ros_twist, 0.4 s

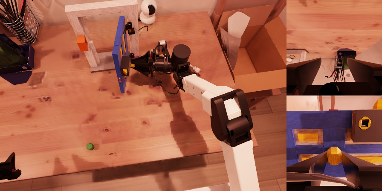R 552 -30 150, 20 98 1, 1 -1 100, 26. L 269 402 171, 77 1 -64, 0 100 1, 56. Camera 152 -4 752, 40 -7 -91, -16 -99 0

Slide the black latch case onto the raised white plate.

right_twist: {linear: {x: 0.000, y: 0.001, z: -0.001}, angular: {x: 0.00, y: 0.00, z: -0.01}}
right_gripper: {position: 0.040}
left_twist: {linear: {x: 0.000, y: 0.000, z: 0.000}, angular: {x: 0.00, y: 0.00, z: 0.00}}
left_gripper: {position: 0.055}
